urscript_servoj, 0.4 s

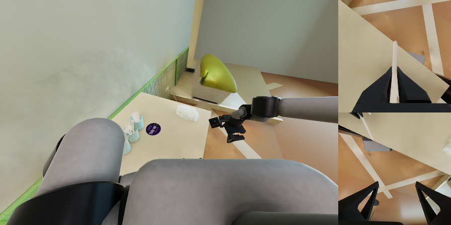R joints -68 78 -87 -130 1 41 -53, 344 -237 230, -2 1 -100, 100 1 -2, 90. L joints 4 47 -74 -136 -8 59 -2, 202 -48 71, 16 -47 -87, -96 -27 -4, 12. Torso joints 720. Base. Camera 62 61 682, 69 -1 -72, 0 -100 1
servoj([-1.1921, 1.3628, -1.5224, -2.2733, 0.0262, 0.7089, -0.9203]) # right
rq_move(1) # right
servoj([0.0655, 0.8262, -1.2888, -2.3792, -0.1459, 1.0335, -0.0391]) # left
rq_move(221) # left
set_torso([0.720])
set_base([0.000, 0.000, 0.0000])

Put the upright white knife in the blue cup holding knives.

servoj([-0.4349, 0.9184, -1.5000, -2.5701, -0.1434, 1.2871, -0.2963]) # left
rq_move(230) # left
set_base([0.000, 0.000, -0.0002])
